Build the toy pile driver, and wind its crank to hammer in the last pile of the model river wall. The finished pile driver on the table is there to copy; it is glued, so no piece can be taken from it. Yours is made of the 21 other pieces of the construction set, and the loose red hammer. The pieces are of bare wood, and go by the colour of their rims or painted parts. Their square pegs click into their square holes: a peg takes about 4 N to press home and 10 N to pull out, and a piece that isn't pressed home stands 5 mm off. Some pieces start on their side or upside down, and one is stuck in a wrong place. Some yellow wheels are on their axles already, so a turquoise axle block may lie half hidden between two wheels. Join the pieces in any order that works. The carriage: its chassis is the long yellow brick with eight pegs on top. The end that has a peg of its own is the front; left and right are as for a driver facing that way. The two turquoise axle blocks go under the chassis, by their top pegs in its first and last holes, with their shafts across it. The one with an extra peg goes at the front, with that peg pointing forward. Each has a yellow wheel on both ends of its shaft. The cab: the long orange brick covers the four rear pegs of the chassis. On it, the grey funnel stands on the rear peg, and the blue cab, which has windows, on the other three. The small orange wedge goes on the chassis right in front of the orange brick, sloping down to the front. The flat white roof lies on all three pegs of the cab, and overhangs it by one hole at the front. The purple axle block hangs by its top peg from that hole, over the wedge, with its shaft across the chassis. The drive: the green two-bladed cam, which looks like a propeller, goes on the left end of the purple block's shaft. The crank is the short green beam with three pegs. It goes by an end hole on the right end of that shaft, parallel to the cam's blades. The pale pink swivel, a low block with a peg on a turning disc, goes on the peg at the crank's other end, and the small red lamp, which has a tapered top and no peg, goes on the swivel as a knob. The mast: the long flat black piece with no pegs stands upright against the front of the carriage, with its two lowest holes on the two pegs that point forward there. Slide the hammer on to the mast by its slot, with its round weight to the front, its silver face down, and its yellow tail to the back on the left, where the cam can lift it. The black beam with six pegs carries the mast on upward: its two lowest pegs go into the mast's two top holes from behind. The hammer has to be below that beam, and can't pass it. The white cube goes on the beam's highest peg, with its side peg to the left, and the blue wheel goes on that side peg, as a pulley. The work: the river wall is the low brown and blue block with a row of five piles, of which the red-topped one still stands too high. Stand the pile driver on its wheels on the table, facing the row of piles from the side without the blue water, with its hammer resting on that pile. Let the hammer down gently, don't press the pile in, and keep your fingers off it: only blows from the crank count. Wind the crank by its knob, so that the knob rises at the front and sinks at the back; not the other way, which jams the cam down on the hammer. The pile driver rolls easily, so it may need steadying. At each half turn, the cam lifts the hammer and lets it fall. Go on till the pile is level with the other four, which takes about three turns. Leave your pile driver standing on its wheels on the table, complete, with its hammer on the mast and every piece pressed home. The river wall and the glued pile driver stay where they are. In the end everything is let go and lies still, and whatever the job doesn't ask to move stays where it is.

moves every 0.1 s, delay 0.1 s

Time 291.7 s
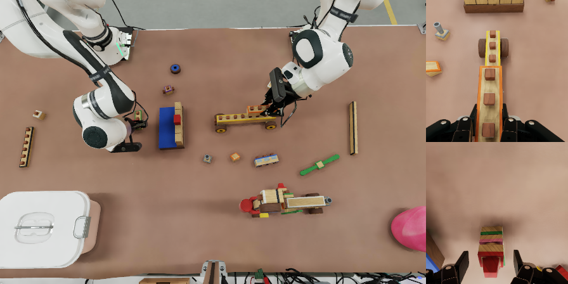C569 R404723363498585553400501494064e362585406 L540703364446584496496502600032e608565440

R499495501
R499496502
R499497503
R500499502
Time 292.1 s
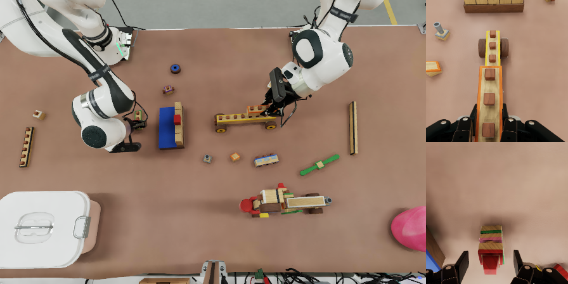C569 R403722363498585553400501494064e362584406 L540703364446584496496502600032e608565440

hold
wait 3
L501503500
L501505500
L501507500
